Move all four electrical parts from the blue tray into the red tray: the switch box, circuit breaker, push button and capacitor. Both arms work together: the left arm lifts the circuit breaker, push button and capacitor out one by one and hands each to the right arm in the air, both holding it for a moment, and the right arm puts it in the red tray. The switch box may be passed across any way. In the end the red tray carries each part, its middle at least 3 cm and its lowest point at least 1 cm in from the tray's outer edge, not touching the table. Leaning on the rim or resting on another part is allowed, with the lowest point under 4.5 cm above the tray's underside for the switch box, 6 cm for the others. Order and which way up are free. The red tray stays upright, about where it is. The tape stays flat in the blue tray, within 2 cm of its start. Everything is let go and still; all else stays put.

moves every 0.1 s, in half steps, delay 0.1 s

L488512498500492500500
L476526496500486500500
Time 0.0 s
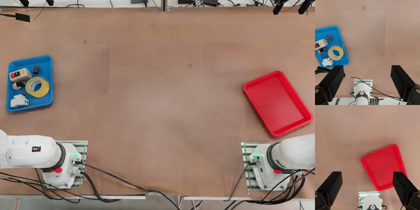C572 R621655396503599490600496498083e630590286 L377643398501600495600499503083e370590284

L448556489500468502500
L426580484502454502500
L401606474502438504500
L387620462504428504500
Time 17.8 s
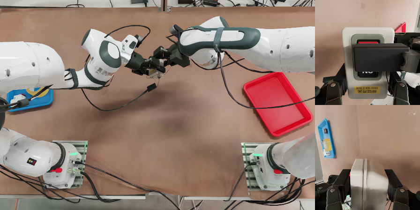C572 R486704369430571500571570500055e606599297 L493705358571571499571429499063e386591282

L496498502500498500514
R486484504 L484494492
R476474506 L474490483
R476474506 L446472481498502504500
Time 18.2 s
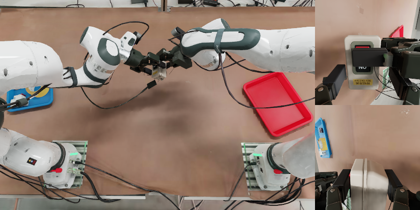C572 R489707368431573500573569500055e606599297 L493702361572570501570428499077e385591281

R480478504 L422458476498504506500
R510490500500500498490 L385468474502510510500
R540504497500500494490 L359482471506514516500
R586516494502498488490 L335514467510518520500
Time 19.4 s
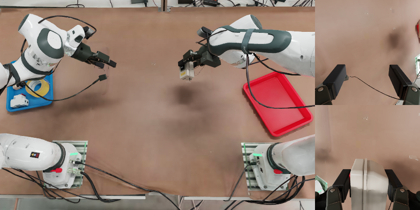C572 R529711369444583501582556509055e618591284 L426702365555584503580449470077e372587260

R699534472507486470490 L313554470513538526500
R697532470505486470490 L315552472511538526500
R695532470505486470490 L316552474511538526500
R695530472505486472490 L316552474509540526500
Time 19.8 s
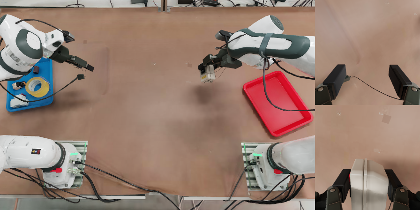C572 R552715368453588501587546514055e623589277 L401707365546589503581460457077e370586258

R693530472505486472490 L318554476510540524500
R693530472503486472490 L320556478506542524500
R693528470503484472490 L320560482506542524500
R691528470501484472490 L320564486503542526500
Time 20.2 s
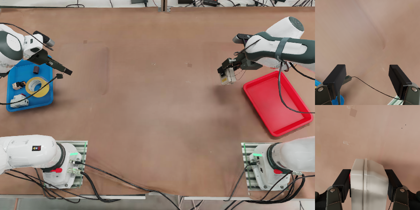C572 R582721366465594501592534521055e627587271 L369711364534594504577475441077e368586260

R689528470501484472490 L318564496501542526500
R687528470501486472490 L316564502501542526500
R685528470501484472490 L314564506499542526500
R685526470501484474490 L312566508499544526500
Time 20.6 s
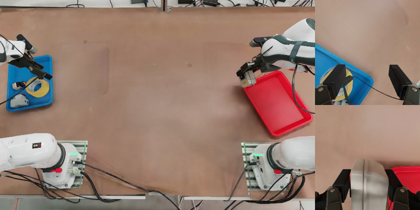C572 R605724365475597501594524526055e629587270 L345716363525597504570485430077e365587265

R685526472501484474490 L312568508497544528500
R685526474501484474490 L312568508497544528500
R685528476503484472490 L314568508495544526500
R674530480503486472490 L322566508494542524500
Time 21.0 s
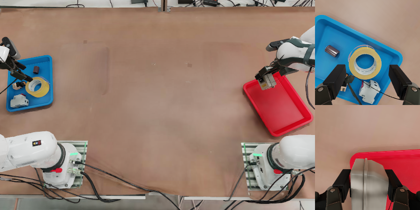C572 R634728363487599500594512532055e632587269 L313722364512599505558497418077e359589276

R662532479501486474490 L330564508494542524500
R626530483498488480490 L364558507492536520500
R596530488496488484490 L398552506492530516500
R560524491496490488490 L442542505490524512500
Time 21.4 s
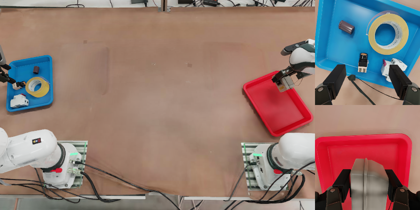C572 R653730361496600501593504535055e634587270 L293726365504600504548502412077e354591285

R536520495496492490490 L472534503492520508500
R522514498498492492490 L490528500492516506500
R520512500498494494490 L498524496494514504500
R520510498498494494490 L500524496494514504500
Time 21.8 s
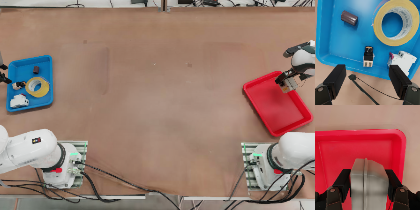C572 R656731360497600501593502537055e635587271 L287728366501600503545502411077e352593289

R518510498498494494490 L500524494492514504500
R518510498498496494490 L502524496494512502500
R514508498 L502520500496508502500
R508506500 L502512502
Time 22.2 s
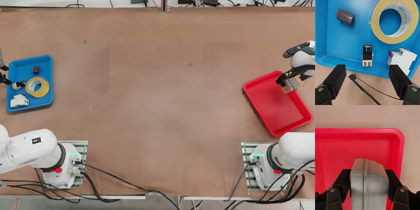C572 R658732360500600500592500539055e635587272 L287730365500600501541501409077e352594290

R504502500 L502504502
hold
L500494502
L498494500
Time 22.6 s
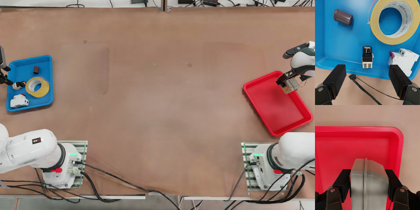C572 R659733360500600500592500539055e635588273 L287731365500600500539500408077e352594292

L500494498
L500496498
L502496496
L502496496
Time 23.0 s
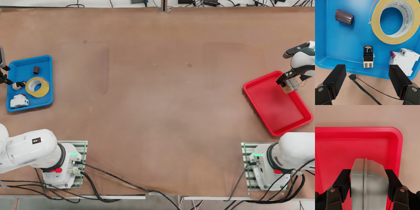C572 R659733360501600500592499539055e635588273 L287731366499600500539501408077e352594292

L502498496
L502498496
R496512504 L504510498500498498486
R496524510 L506524500500498498486
R496548510 L504548502500498498486
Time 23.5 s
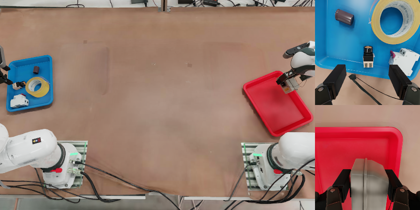C572 R659733360501600500592499539055e635588275 L287731366499600500539501408063e351595292

R496570508 L504572502
R494584506 L504592504
R494590502 L504602506
R494584502 L504598508
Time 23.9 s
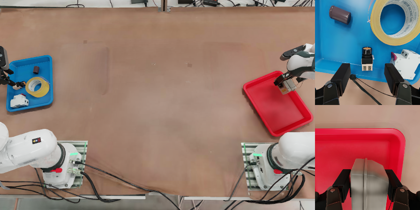C572 R659740361501600501592499539055e637589280 L287738365499600499539499408063e350596296

R492574502 L504592508
R492556504 L502576508
R492544506 L502564510
R492526506 L502546508
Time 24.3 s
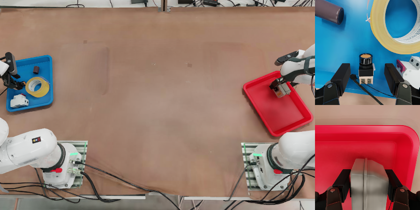C572 R659752360501600500592499539055e639592290 L288751364499600498539499408063e347601303

R492516506 L504534508
R492508504 L502522508
R492504504 L502516510
R492504504 L502514510
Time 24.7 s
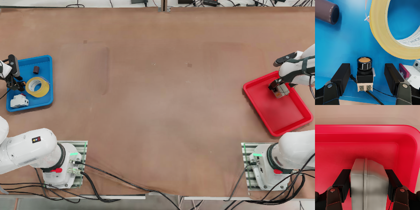C572 R659753361501600500592499539055e639593292 L288753364499600498539499408063e346602304

R492504504 L502512510
R492504504 L502512510
R492504504 L502512510
R494504502 L502512506
R494504500 L500512504
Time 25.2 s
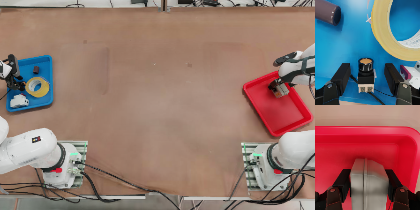C572 R659753361501600500592499539055e639593293 L288754365500600500539500408063e346603305

R496504500 L500508502
R496502500 L500504502
hold
L500496502
